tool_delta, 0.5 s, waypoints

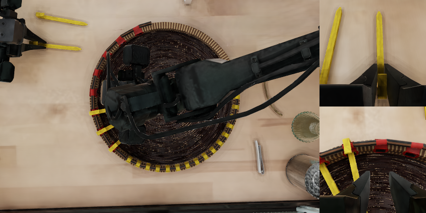R -85 639 22, -61 79 4, 5 0 100, 20. L -261 689 136, 64 77 -7, -11 0 -99, 7. Camera 701, 1 100 0, 100 -1 0

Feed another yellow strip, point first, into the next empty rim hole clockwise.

R502501509500500500501 L511501486501499499493
